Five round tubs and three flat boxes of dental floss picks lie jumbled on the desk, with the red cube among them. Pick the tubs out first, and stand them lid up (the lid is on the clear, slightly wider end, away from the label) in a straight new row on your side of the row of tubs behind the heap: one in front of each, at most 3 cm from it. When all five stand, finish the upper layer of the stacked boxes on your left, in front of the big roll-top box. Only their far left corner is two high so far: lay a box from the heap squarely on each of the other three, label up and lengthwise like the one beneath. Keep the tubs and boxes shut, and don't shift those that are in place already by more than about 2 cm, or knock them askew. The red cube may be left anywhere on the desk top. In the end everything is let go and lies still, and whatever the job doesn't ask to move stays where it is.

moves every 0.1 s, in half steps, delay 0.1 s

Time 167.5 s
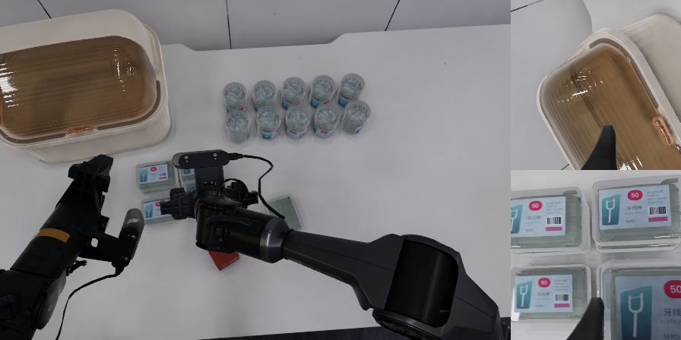C570 R480685309483585551598508518080 L440650303505558581475580445072

R487536511519502488500 L468500493487482489500
R493530511512502495500 L476502494489486491500
R493526509510502499500 L478502494491488493500
R491524507508500499500 L482502494491490493500
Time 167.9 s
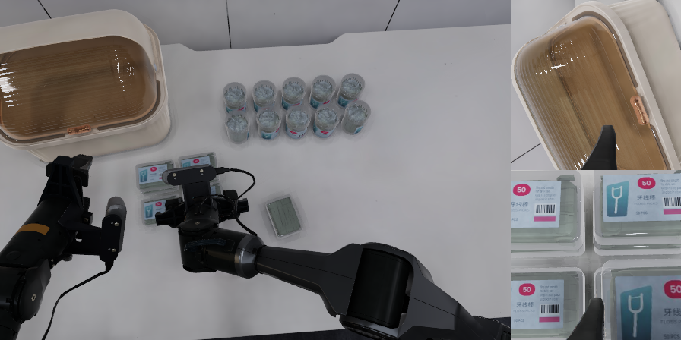C570 R479691310489582556598501518080 L436650302501561579484578440072

R490520505508498501500 L484504497490492495500
R490516503506498501500 L488504497492492495500
R490514503506498501500 L490506497492494495500
R490514503506498501500 L490508497492494495500
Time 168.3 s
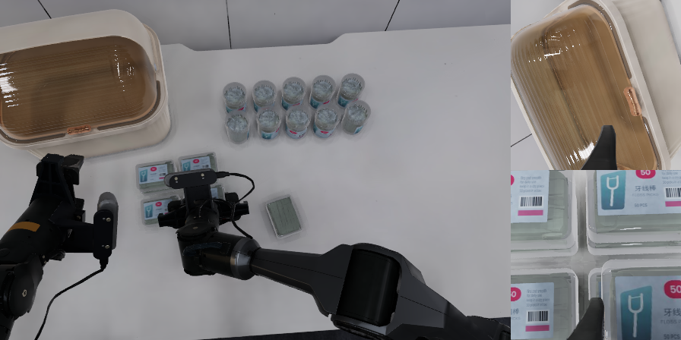C570 R480695310491582557599499516080 L434649302499563577489577437072

R488512503506498501500 L490506497492494497500
R488512503506496503500 L490506497492494497500
R488506503506496503500 L492508499492494497500
R490506503 L494508499494496497500
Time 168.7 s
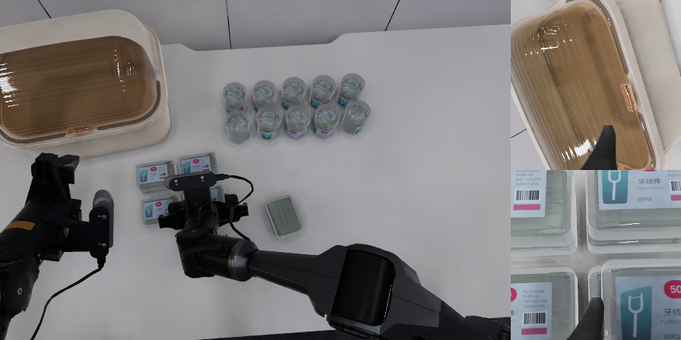C570 R479697310491581558599499516080 L433649301498564577492576436072

R492506501 L496508500494498497500
R492506499 L498508498
R494506499 L498508498
R494504499 L500508498
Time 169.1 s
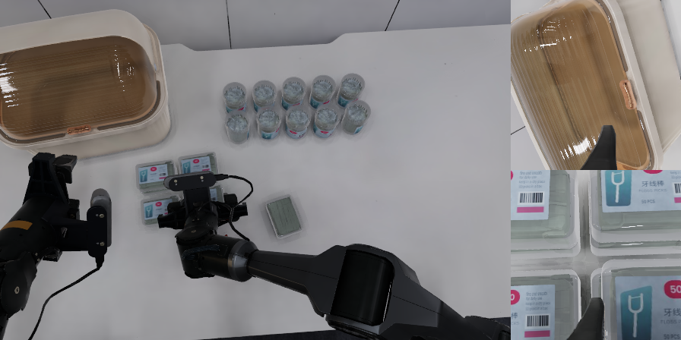C570 R479697310491580559599499517080 L432649301498565576492576435072

R494504499 L500506500
R496504500
R498504498
R498504498
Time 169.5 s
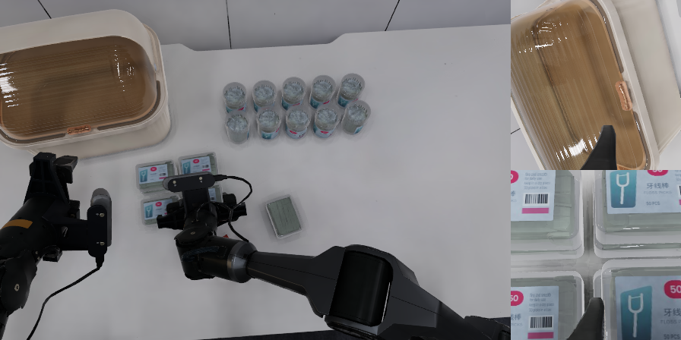C570 R478697311490579560598500517080 L432649301498566575493575434072

hold
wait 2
R500502498500500500514
R500502498500500500510
R500500500500500500505
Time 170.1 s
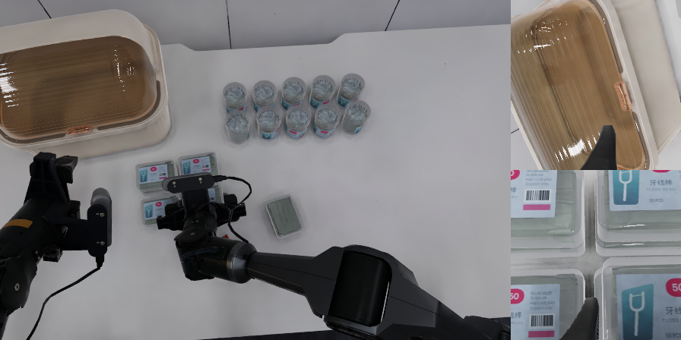C570 R478699310490580559598499518091 L432649301498566575493575434072

R502492504
R502490504
R502490504
R502470498
R503448492
